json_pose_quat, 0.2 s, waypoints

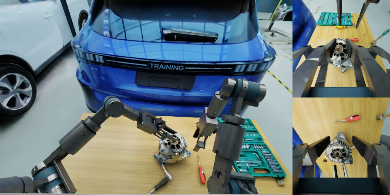R 399 -247 191, 1 3 -100, -97 24 0, 66. L 432 -142 205, -1 -77 -64, -100 0 1, 29. Base. Camera 50 -1 818, 73 0 -68, 0 -100 1
{"right": {"position": [0.399, -0.247, 0.191], "rotation": [0.015, -0.617, 0.787, 0.009], "gripper": 0.066}, "left": {"position": [0.432, -0.142, 0.205], "rotation": [0.305, 0.639, -0.640, 0.299], "gripper": 0.029}, "base": [0.000, 0.000, 0.000]}

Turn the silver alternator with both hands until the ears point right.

{"right": {"rotation": [0.015, -0.617, 0.787, 0.008], "gripper": 0.068}, "left": {"rotation": [0.305, 0.639, -0.640, 0.300]}, "base": [0.003, 0.000, 0.000]}
